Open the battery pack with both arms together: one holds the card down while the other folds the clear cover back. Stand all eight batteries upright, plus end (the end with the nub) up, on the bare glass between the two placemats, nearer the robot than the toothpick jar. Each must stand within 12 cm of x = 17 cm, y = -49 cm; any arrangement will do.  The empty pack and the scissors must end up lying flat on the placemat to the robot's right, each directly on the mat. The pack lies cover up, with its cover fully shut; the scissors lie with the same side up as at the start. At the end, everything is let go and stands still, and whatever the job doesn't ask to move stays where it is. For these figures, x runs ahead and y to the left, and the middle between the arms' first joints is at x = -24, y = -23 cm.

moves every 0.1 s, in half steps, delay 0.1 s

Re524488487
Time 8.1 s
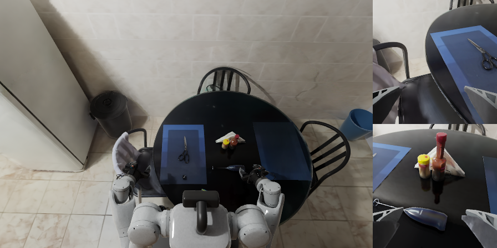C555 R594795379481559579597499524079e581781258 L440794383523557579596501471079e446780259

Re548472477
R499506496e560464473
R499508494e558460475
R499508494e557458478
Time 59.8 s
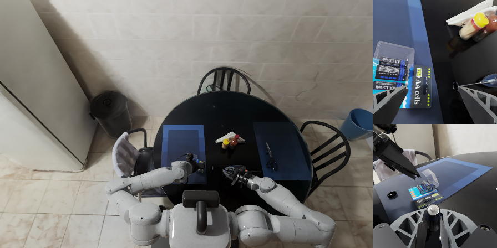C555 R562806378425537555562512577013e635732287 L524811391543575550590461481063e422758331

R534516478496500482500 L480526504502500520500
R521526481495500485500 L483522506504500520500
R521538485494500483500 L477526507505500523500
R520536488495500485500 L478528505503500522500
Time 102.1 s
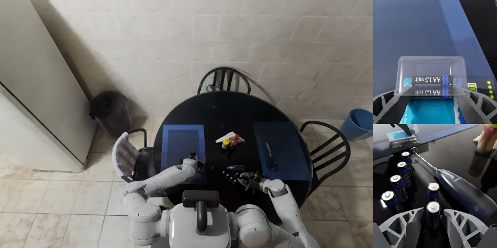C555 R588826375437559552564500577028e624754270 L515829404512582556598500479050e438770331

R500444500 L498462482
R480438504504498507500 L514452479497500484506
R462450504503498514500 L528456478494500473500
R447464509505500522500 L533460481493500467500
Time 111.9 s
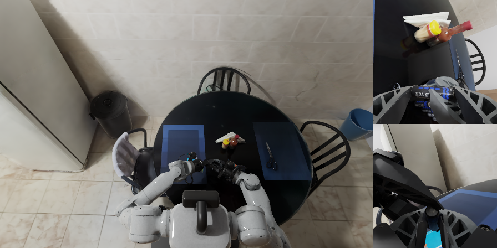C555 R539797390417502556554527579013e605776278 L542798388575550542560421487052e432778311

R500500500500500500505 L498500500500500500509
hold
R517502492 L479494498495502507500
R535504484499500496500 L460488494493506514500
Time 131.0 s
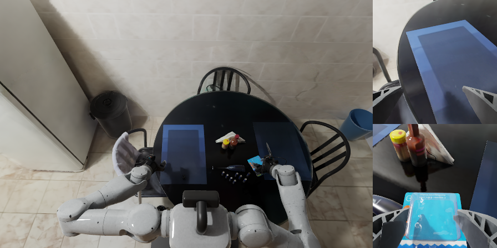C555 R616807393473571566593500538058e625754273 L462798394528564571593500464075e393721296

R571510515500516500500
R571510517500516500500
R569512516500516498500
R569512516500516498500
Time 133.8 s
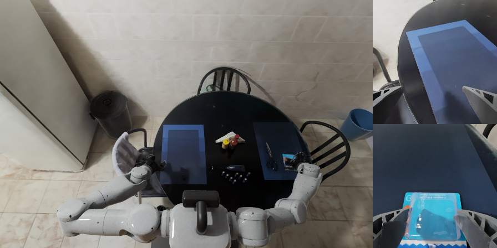C555 R679826407507570571600500490058e623755308 L462798394528564571593500464075e393721296

R497514497
R497512495
R495512495
R495512495
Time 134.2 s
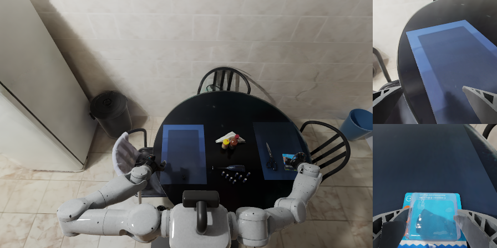C555 R679826407507570571600500490059e622755309 L462798394528564571593500464075e393721296

R497514495
R497514495
R495512495
R495512495
R494512493
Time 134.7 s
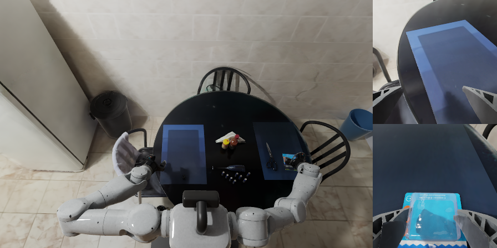C555 R679826407507570571600500490059e622755309 L462798394528564571593500464075e393721296

R496512493
R496512493
R497512495
R497512495
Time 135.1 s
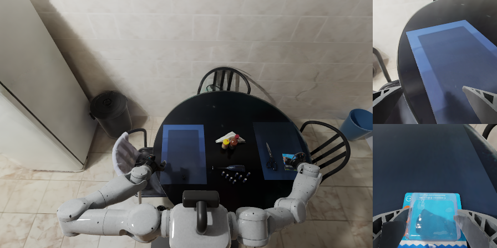C555 R679826407507570571600500490059e622755309 L462798394528564571593500464075e393721296

R497512495
R497512495
R497510495498500498519
R497510495498500498519
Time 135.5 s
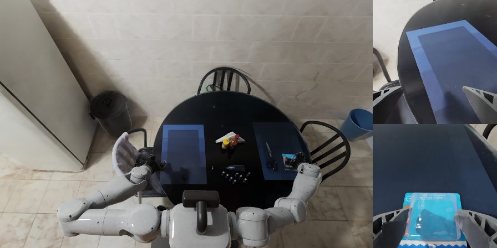C555 R679827407507570571600500490062e622755309 L462798394528564571593500464075e393721296

R497504497500498500511
R502496502
R504472501
R500446502
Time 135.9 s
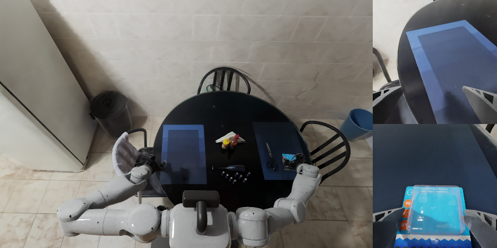C555 R678828406506571570600500491076e622755308 L462798394528564571593500464075e393721296

R503438493
R499444486
R496450474
R495452466
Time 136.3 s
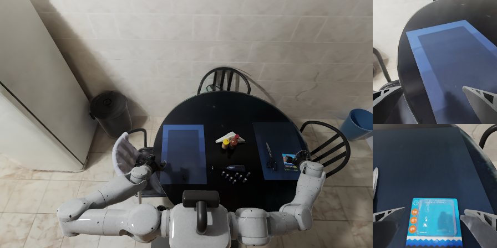C555 R678816405506570571600501490076e626754300 L462798394528564571593500464075e393721296

R494454460
R494456460
R494456460
R494456460
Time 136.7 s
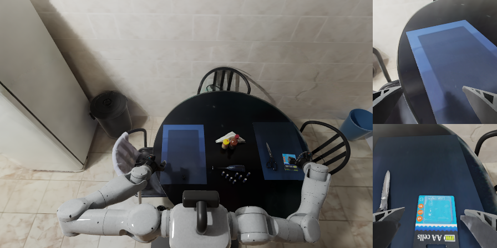C555 R677806398506570571600501491076e629751289 L462798394528564571593500464075e393721296

R497474476
R500494490
hold
hold
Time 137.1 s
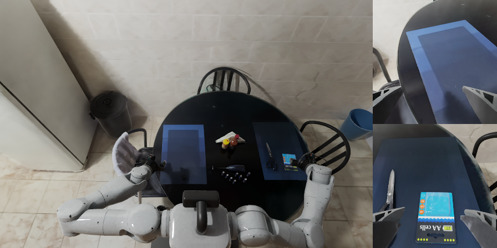C555 R676802394507571571600500491076e629749283 L462798394528564571593500464075e393721296

hold
hold
hold
hold
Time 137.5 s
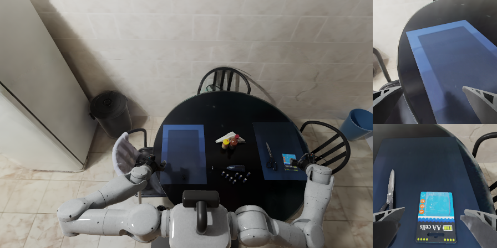C555 R676802394507571571600500491076e629749283 L462798394528564571593500464075e393721296

hold
hold
hold
hold
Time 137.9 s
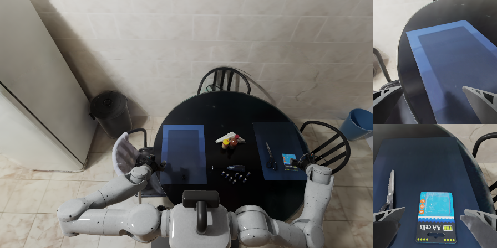C555 R676802394507570571600500491076e629749283 L462798394528564571593500464075e393721296

hold
hold
hold
hold
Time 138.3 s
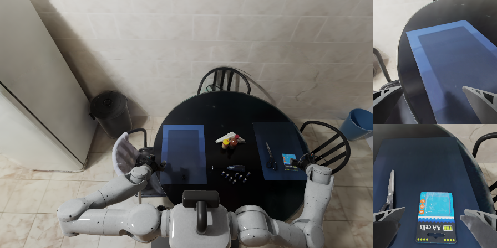C555 R676802394507570571600500491076e629749283 L462798394528564571593500464075e393721296

done
